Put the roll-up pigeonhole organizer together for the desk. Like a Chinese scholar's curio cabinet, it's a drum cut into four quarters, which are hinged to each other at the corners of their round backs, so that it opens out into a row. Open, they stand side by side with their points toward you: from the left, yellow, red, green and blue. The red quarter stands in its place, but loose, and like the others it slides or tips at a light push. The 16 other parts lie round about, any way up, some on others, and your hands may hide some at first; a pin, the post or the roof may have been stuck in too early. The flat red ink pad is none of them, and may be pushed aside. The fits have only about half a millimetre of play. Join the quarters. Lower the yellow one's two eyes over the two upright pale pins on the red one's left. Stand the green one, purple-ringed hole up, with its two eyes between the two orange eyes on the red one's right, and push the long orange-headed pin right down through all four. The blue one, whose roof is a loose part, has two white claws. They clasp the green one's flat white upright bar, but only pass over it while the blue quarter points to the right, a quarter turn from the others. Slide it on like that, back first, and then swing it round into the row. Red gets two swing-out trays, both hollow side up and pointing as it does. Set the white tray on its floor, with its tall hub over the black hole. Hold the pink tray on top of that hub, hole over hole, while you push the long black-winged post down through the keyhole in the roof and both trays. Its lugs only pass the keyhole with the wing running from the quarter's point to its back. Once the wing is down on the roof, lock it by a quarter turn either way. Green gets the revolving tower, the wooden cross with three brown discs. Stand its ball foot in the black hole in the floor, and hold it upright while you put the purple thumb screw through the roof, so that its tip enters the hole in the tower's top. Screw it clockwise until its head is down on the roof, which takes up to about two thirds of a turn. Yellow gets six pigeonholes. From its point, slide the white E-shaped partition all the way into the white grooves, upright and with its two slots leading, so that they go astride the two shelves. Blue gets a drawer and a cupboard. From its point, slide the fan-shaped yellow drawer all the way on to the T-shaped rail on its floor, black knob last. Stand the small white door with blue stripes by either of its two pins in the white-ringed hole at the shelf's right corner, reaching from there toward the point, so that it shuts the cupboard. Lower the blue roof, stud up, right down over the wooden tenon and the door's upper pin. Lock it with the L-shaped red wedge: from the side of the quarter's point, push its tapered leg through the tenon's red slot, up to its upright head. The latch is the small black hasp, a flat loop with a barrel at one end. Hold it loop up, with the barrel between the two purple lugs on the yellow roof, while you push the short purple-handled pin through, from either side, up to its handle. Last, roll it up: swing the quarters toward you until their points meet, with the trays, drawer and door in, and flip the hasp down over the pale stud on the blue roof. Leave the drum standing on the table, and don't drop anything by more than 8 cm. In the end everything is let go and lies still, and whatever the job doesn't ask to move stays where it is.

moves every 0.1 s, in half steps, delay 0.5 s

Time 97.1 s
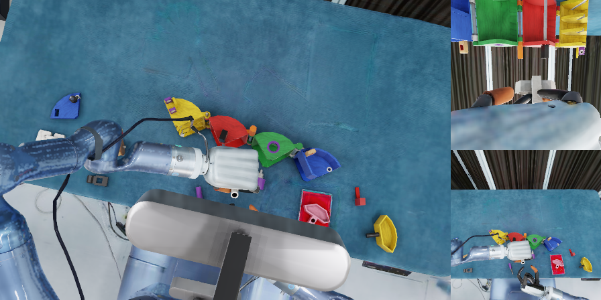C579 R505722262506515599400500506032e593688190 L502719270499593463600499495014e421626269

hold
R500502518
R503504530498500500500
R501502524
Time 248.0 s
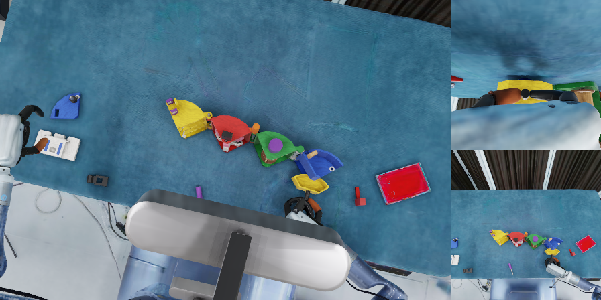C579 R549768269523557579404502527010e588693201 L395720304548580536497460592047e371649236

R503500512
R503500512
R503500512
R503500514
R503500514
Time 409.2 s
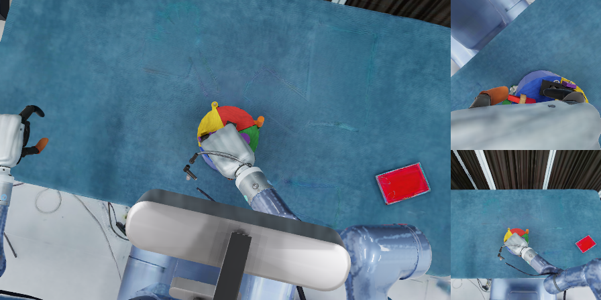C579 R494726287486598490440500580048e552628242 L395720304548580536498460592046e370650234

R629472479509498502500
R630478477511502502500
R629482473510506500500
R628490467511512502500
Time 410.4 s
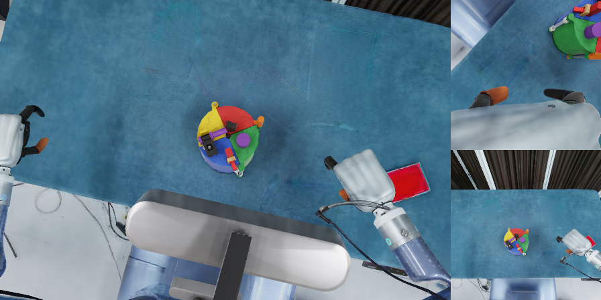C579 R558713274477597510453480586048e590624205 L395720304548580536498460592047e370650234

R598526451515544513500
R583522459513538511500
R570520464510532508500
R550512476509524504500
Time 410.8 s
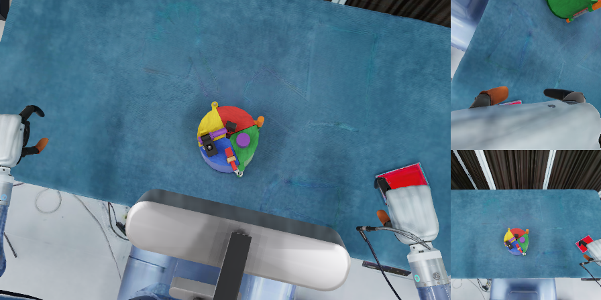C579 R581718264475592529484466593048e598636196 L395720304548580536498460592047e370650234

R537510481507518505500
R519504492503508503500
R507502496
hold
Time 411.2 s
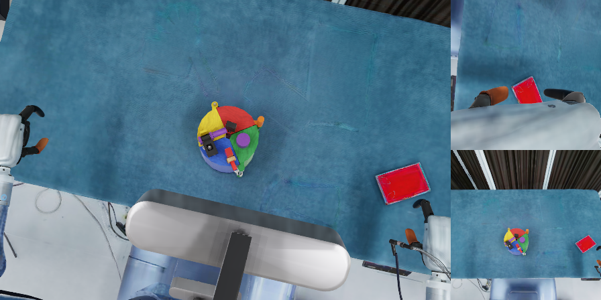C579 R600723254479587544514458590048e601649187 L395720304548580536498460592047e370650234

hold
hold
hold
hold
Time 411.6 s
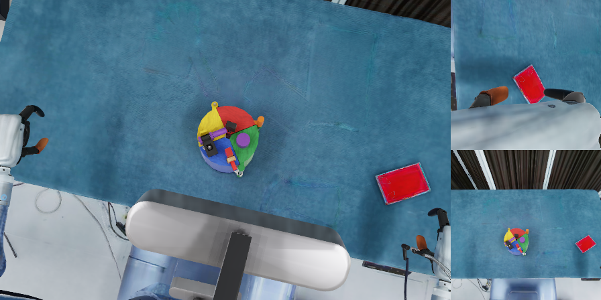C579 R606725251481585549524455586048e602654184 L395720304548580536498460592047e370650234

hold
hold
hold
hold
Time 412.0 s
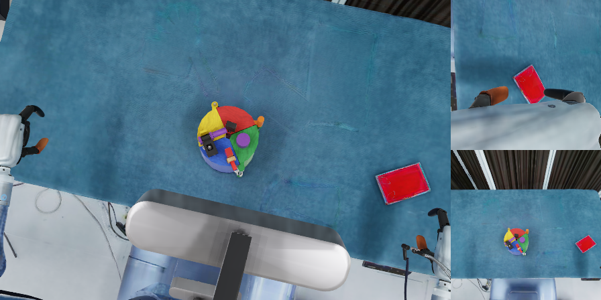C579 R606725251481585549524455586048e602654184 L395720304548580536498460592047e370650234

hold
hold
hold
hold
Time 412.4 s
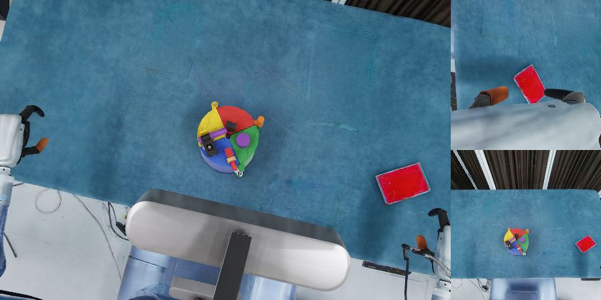C579 R606725251481585549524455586048e602654184 L395720304548580536498460592047e370650234

done
